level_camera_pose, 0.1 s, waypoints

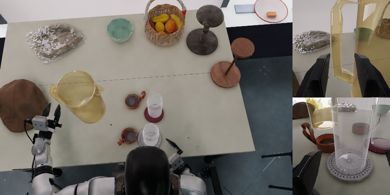R 46 1002 168, -64 2 77, 77 0 64, 82. L -380 898 313, 13 3 99, 99 -2 -13, 33. Camera 1077, -1 93 36, 100 1 0
R512751292436502577577500564082 L405725328513503599599498487033

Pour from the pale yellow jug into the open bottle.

R512750292436503577577501564083 L404723328512502599599499488034
